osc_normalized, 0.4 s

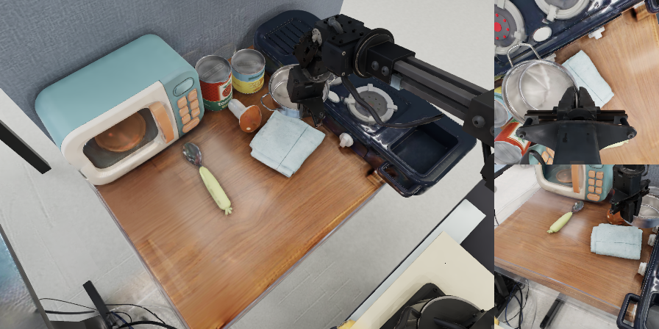R 354 -80 103, 6 -5 -100, -90 42 -7, 9. Camera 154 198 545, 36 -29 -89, -61 -79 1

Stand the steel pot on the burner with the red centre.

[0.129, -0.277, 0.023, -0.010, -0.031, -0.291, 1.00]
